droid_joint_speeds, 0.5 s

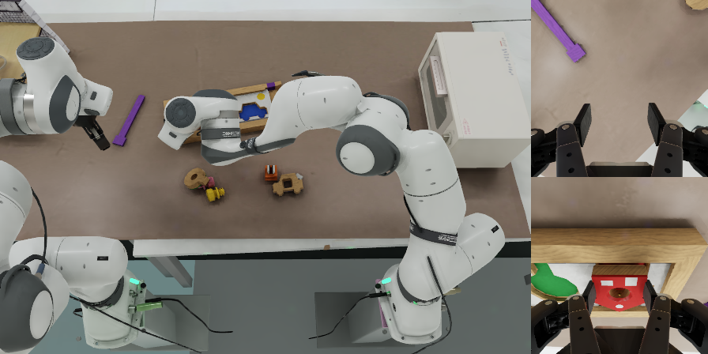R joints 30 46 34 -84 -64 131 -97, 480 209 42, 48 9 -88, -18 98 0, 56. L joints -6 -43 -2 -152 -2 110 54, 330 411 207, 0 0 -100, -82 -58 0, 61. Camera -241 -13 1200, 42 0 -91, -1 -100 0

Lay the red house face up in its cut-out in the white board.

[0.01, 0.00, -0.01, -0.01, 0.00, 0.00, 0.00, 0.82, 0.00, 0.00, 0.00, 0.00, 0.00, 0.00, 0.00, 0.32]
